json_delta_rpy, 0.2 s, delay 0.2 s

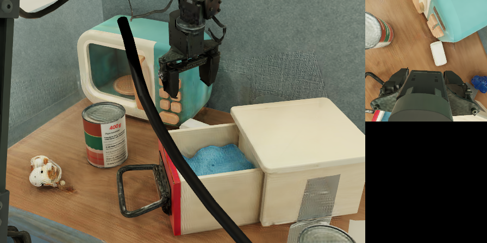R 382 28 127, 10 12 -99, 91 -41 4, 51. Camera -130 -258 418, 74 43 -52, 50 -86 0

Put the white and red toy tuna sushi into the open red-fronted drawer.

{"arm": {"position": {"x": 10.4, "y": -2.5, "z": -11.9}, "rotation": {"roll": 2.1, "pitch": -0.8, "yaw": 3.8}}}
